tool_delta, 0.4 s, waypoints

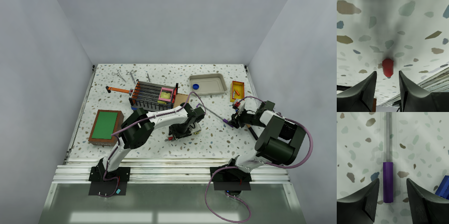R 367 820 407, -57 64 51, 64 -4 77, 44. L 22 835 306, -13 99 -4, 34 0 -94, 34. Camera 860, 0 87 49, 100 0 0

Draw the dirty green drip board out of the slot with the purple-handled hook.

R485492513502499504501 L521505457501520497511
